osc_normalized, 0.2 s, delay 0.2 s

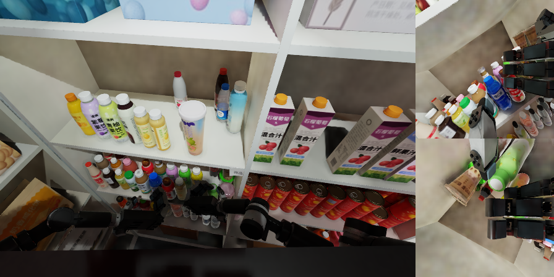R 442 -31 177, 94 -34 -7, -34 -94 -1, 0, tips -111 -66 130, -111 -113 122, -51 -81 92, -31 -101 87. L 387 278 187, 97 25 -8, 25 -97 0, 54, tips -110 61 134, -116 122 135, -92 142 135, -67 159 128. Base. Camera 40 0 951, 68 -1 -74, -1 -100 0

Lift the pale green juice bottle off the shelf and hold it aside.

[-0.007, 0.049, -0.026, 0.008, 0.041, -0.025, 1.00, 0.000, 0.000, 0.000, 0.000, 0.000, 0.000, 0.000, 0.000, 0.000, 0.000, 0.000, 0.000, 0.000, 0.000, 0.000, 0.000, 0.000, 0.000, 0.08, 0.000, 0.000, 0.000, 0.000, 0.000, 0.000, 0.000, 0.000, 0.000, 0.000, 0.000, 0.000, 0.000, 0.000, 0.000]
